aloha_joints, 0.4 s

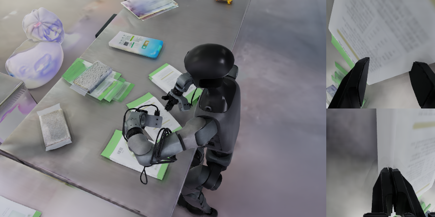R joints -33 -58 45 -35 -41 0 55, 208 -51 25, 26 48 -84, 42 73 55, 0. L joints -80 62 -81 0 16 -29 -37, 273 44 38, 11 -54 -84, -21 81 -55, 46. Camera -53 554 950, 25 -53 -81, -91 -42 0
[-1.404, 1.087, -1.419, -0.008, 0.286, -0.504, -0.643, 0.57, -0.580, -1.004, 0.791, -0.617, -0.717, 0.007, 0.953, 0.00]

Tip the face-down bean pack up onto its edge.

[-1.380, 1.059, -1.412, -0.064, 0.266, -0.486, -0.632, 0.56, -0.617, -0.954, 0.792, -0.588, -0.723, -0.009, 0.946, 0.00]
